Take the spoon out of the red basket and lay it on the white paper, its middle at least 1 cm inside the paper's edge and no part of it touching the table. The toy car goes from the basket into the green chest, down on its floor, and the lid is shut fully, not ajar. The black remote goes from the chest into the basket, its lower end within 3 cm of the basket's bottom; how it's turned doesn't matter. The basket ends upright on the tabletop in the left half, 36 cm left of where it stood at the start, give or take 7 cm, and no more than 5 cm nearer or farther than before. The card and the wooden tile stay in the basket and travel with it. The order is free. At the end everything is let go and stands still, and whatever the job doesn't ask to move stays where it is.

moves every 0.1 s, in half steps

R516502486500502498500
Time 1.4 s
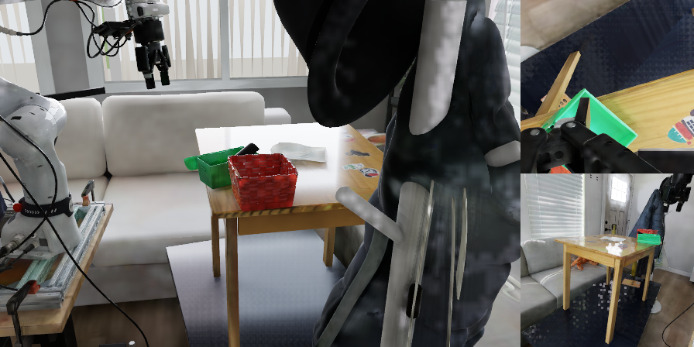C522 R430570564513598485521512597088e305523548

R531504469500506498500
R563508438501512494488
R590512413501516492488
R610518393501520490480
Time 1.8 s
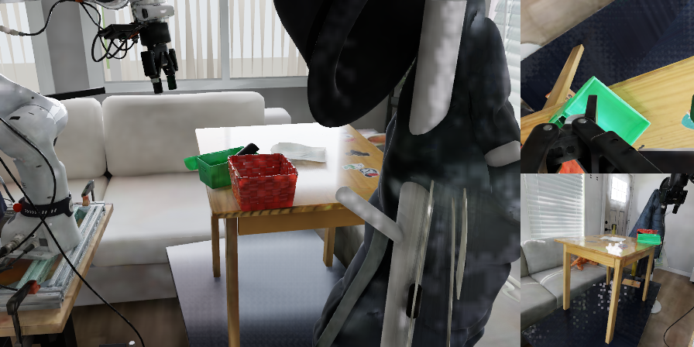C522 R438571556515598486527510596076e309520549

R621520382501520490490
R628518379501520490481
R630514377501518490490
R632510379501518490482
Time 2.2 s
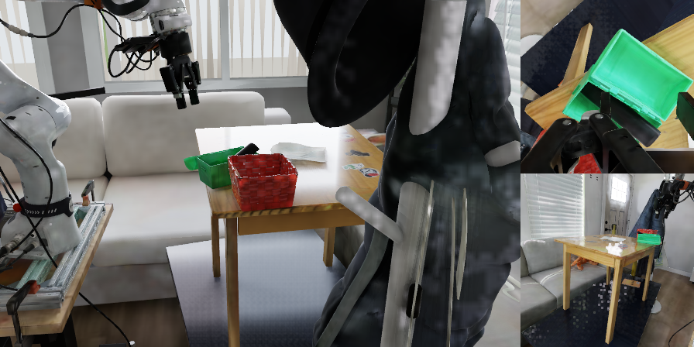C522 R454575539519597485539506592057e321514551

R634508377501518490490
R634508377501518490481
R636508376501518490490
R636512376499518492483
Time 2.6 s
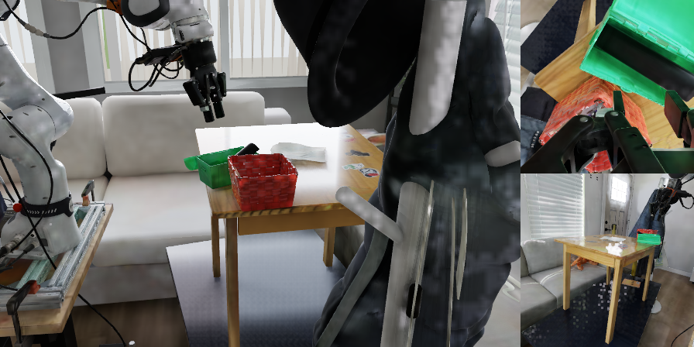C522 R472578522523596485548502588038e337509549

R636516376499518492491
R629524385499514494490
R622532392498512496500
R600530414498506498500
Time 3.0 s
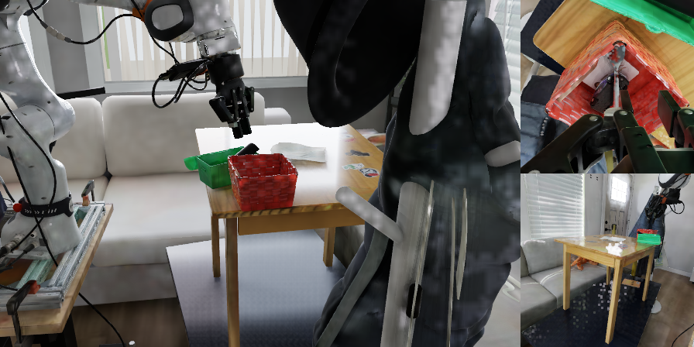C522 R488583506524596484555500583028e355507545

R582526430
R555512456
R535498472
R520488484
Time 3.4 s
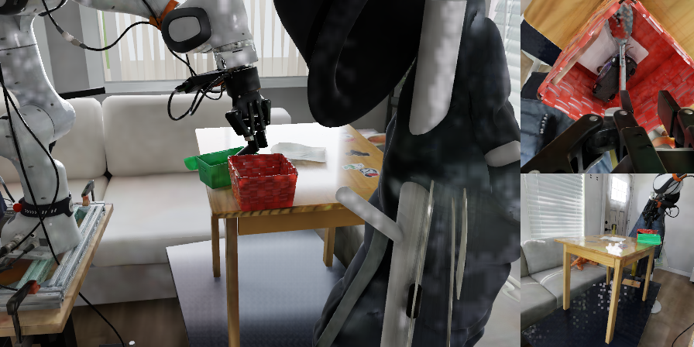C522 R495587501523596484557500582028e364507542

R511484487
R507484489
R505488488
R505488490
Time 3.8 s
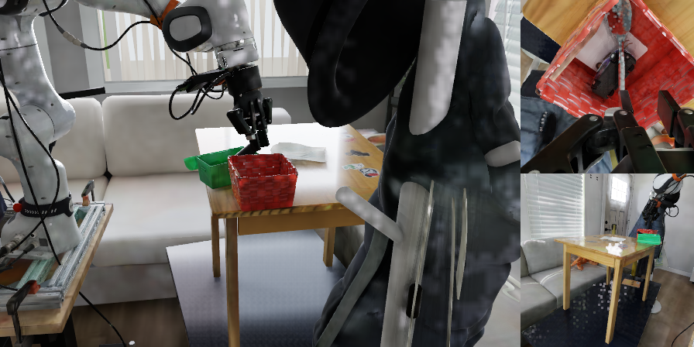C522 R496587501524596484557500582028e365507542

R505490490
R505490490
R505490490
R505490490
R505490490
R503490490
R503494490
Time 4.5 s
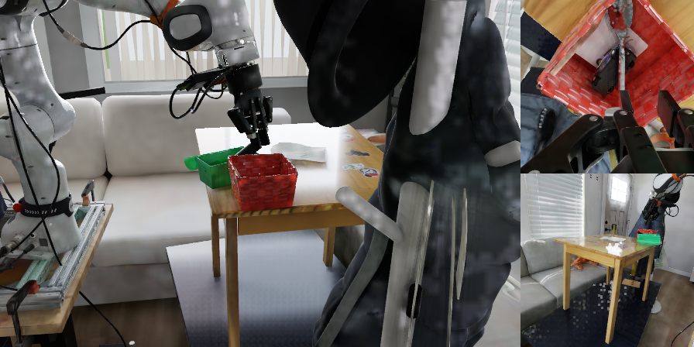C522 R496586500524596484556500583028e365507542

R501496494
R500498496
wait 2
R507520487498498500500
R513540475498494500500
R521568468500492500500
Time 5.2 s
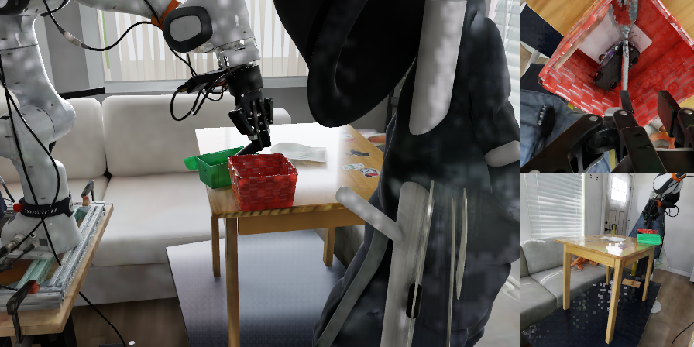C522 R497587498525595483554501584028e366508541

R524588466500492500500
R521578476
R520578486
R519574492
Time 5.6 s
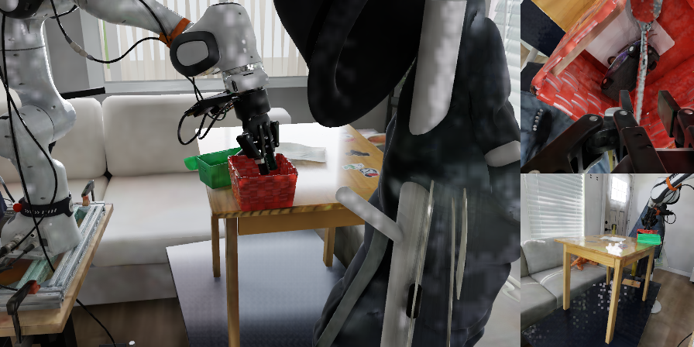C522 R501599493525595483552502586028e373509539

R514564498
R510556497
R504536500
R500518502
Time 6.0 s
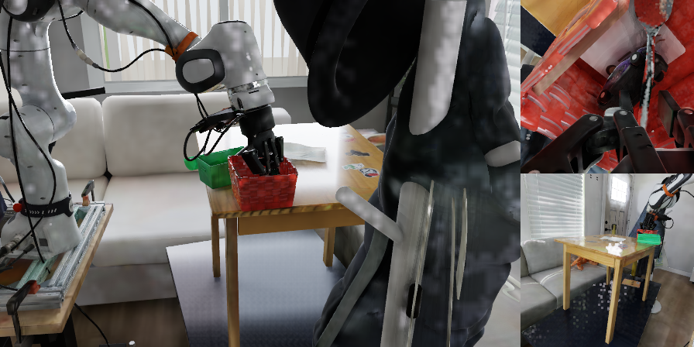C522 R503606492525595483551502586028e378510538

R496508504
R495502506
R495502506502500498472
R495502506502500498472
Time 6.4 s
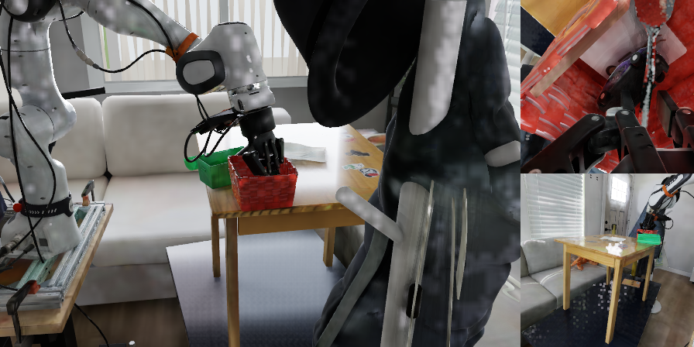C522 R503607492525595483551502586021e378511537

R493502505502500498475
R493502505502500498484
R493502505502500498492
R493502505502500498493
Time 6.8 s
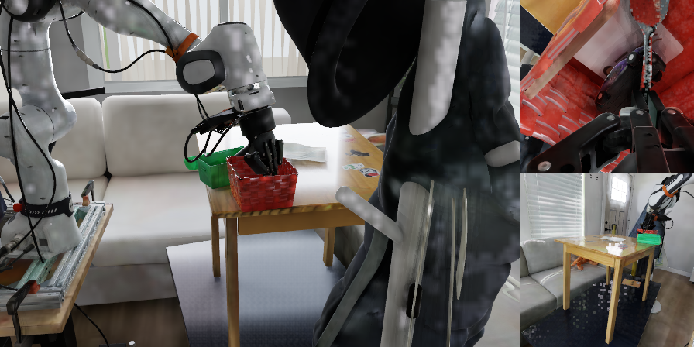C522 R503606492525595483551502586007e378511537

R493502505502500498493
R493502505
R493502505
R493502505
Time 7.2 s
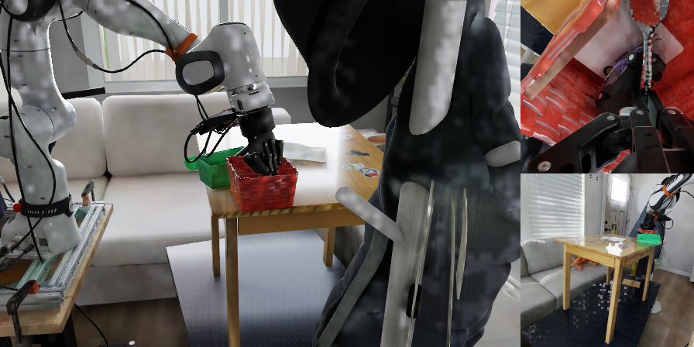C522 R503606492526595483551501586007e378511537

R493502505
R491486507
R489468507
R491434507
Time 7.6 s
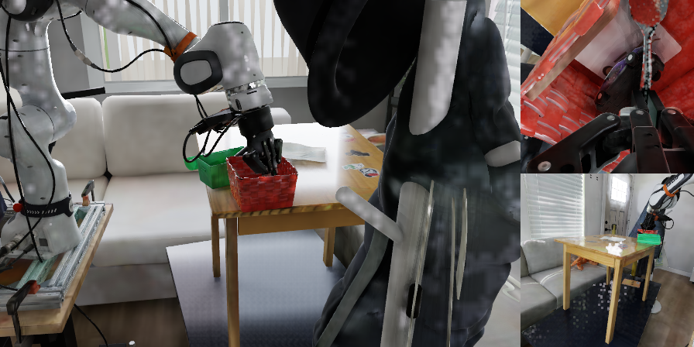C522 R503605492527595484551501586007e376510538

R491402507
R491378507
R495366506
R499382508
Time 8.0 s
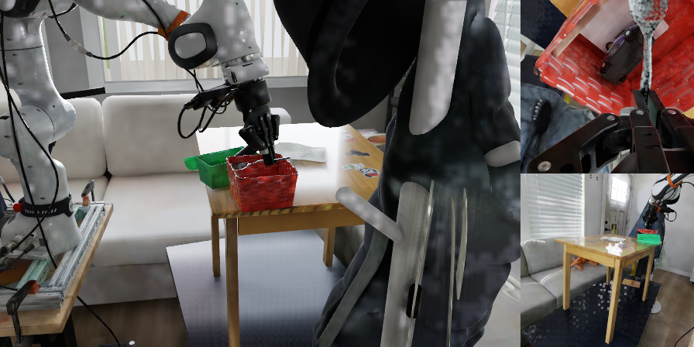C522 R501590492527595483551500586007e371509539

R503406508
R505442507
R508470505
R508486505
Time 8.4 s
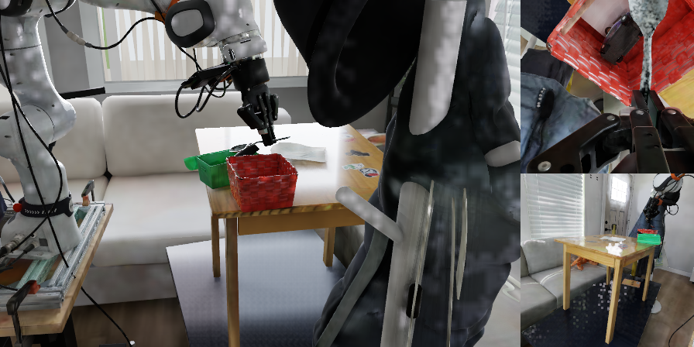C522 R501581493528595484551500586007e368508540

R508492505
R508492505
R508492505
R508492505
R510492503
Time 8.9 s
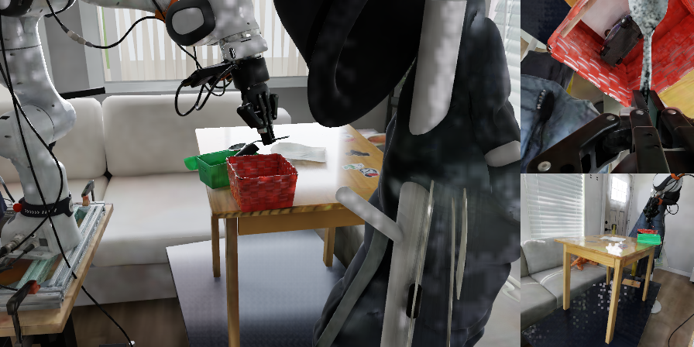C522 R500581493527595484551500586007e369508540

R510494501
R510500497
R508502497
R506502497
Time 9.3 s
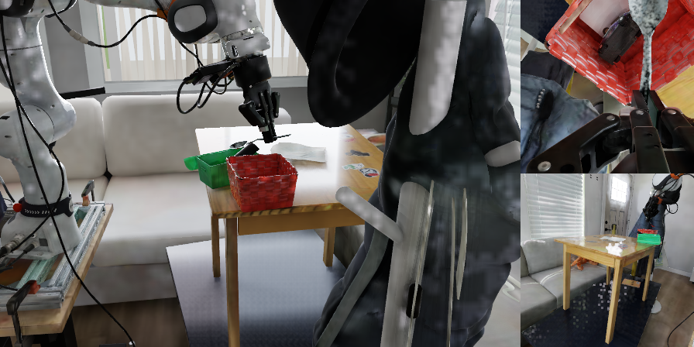C522 R501580493526595484551501586007e369508540

R504502498
R504502498
R504502498
R504502498
R504502498
R504502498
R504500498
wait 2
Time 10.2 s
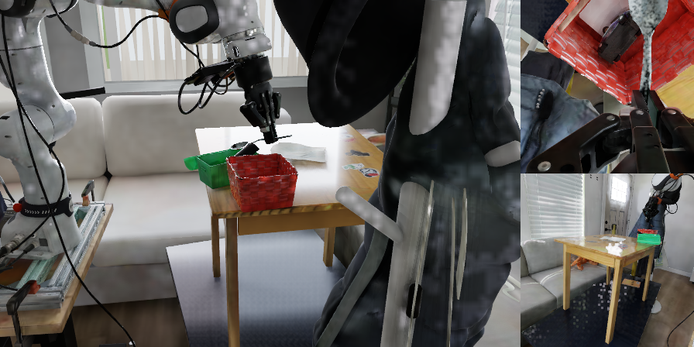C522 R502581493526595484551501586007e370508540

hold
hold
hold
R506502519502492502493
R512504537501484506493
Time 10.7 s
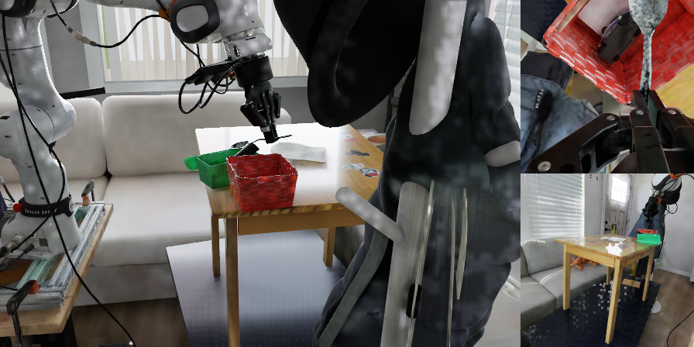C522 R502581494525596485550501587007e371508540

R526504573501466512493
R538506599498452516493
R547506622498440520493
R554508632500434522493
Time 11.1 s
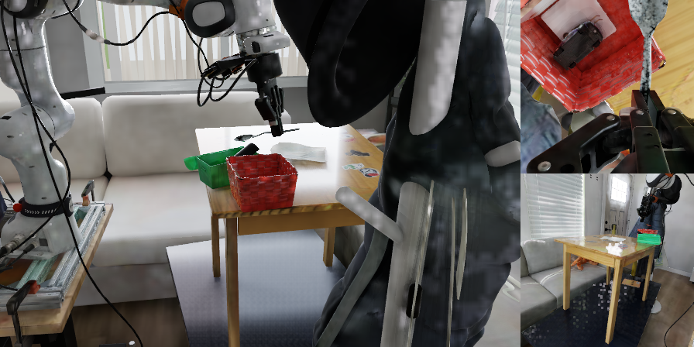C522 R506581510520597490529504596007e375510541

R558508635499430524493
R560510633499428524493
R562510631499428526493
R564510632499428526493
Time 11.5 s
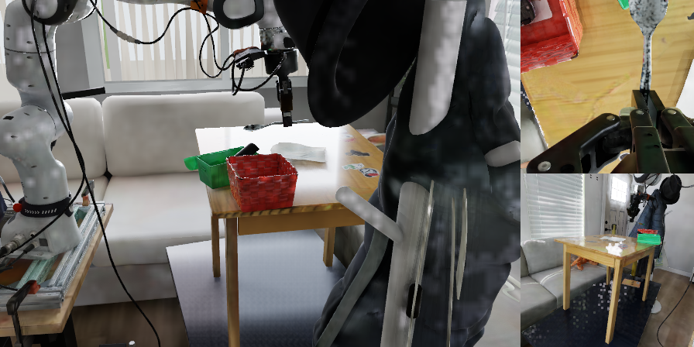C522 R513583533509599495493505600007e386513543

R568512632499428524493
R571512630499428524493
R570530620498434522493
R571544610496440518493
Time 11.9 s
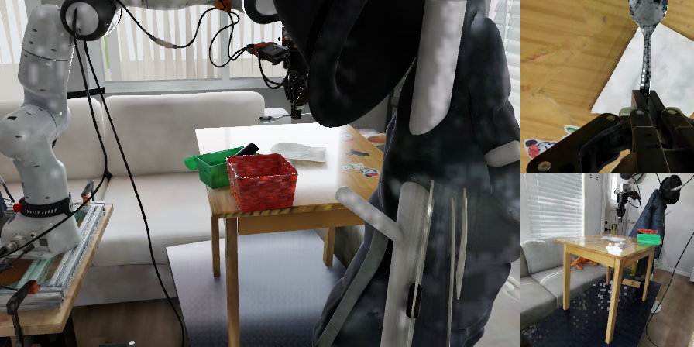C522 R520585556498600499458500591007e401521546

R564572581495456512493
R556592560495470508493
R543602535494484503493
R534602522494492499493
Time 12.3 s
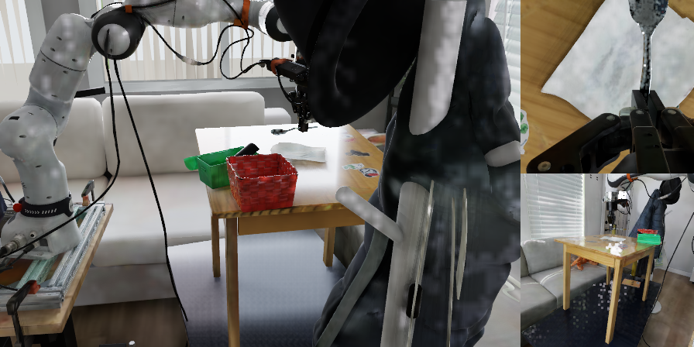C522 R525600568491600499446496584007e412531549

R529584507494494495493
R524566501493496493493
R515548492493498493493
R509538489493498493493
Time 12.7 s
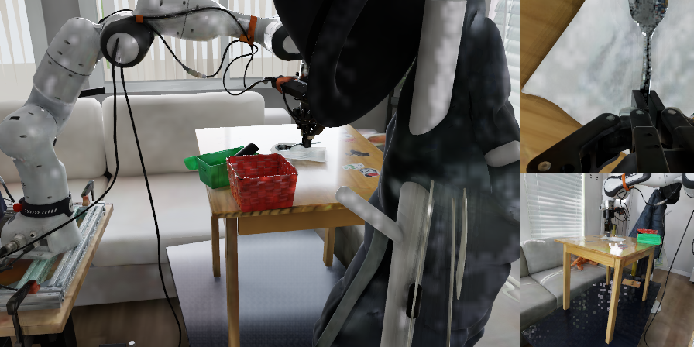C522 R528610570490600499445496583007e415535550

R507524489493498493493
R505514488493498493493
R505508487493498493493
R505504487493498493493
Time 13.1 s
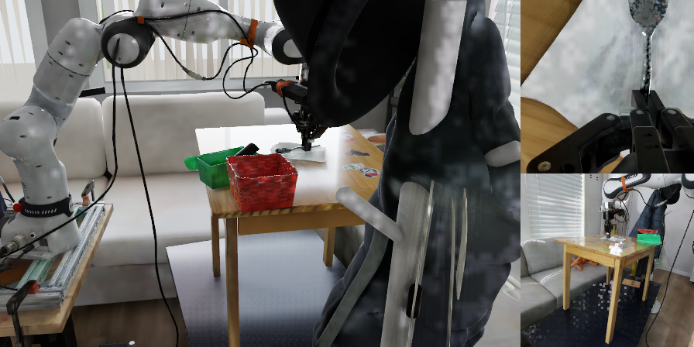C522 R528612570490600499445496583007e416535550

R505504487493498493493
R505504487493498493493
R505504487493498493517
R505504487493498493517
R503502490495498493517
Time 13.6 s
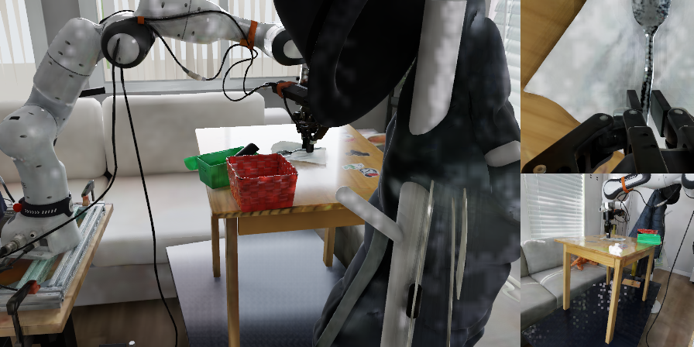C522 R529613569492600497444498583020e416535550

R499500494496500496508
R494500495
R494500495
R492498495
